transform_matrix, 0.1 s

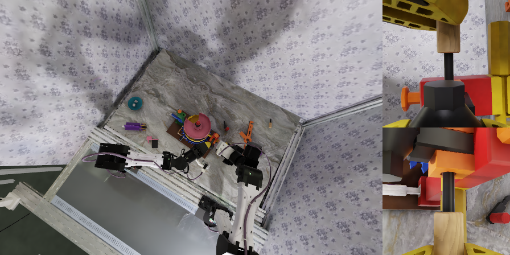R 311 -157 188, 28 54 -79, 95 -8 29, 16. L 282 -77 193, 88 -46 -9, -8 3 -100, 38. Camera 168 -44 942, 20 11 -97, 50 -87 0
right matrix: -0.096 0.955 0.281 0.311 0.837 -0.076 0.541 -0.157 0.538 0.287 -0.792 0.188; gripper: 0.016
left matrix: -0.459 -0.082 0.885 0.282 -0.888 0.028 -0.459 -0.077 0.013 -0.996 -0.086 0.193; gripper: 0.038

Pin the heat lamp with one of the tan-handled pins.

right matrix: -0.079 0.963 0.257 0.312 0.842 -0.074 0.535 -0.154 0.534 0.258 -0.805 0.188; gripper: 0.000
left matrix: -0.459 -0.080 0.885 0.281 -0.888 0.034 -0.458 -0.080 0.007 -0.996 -0.086 0.184; gripper: 0.000
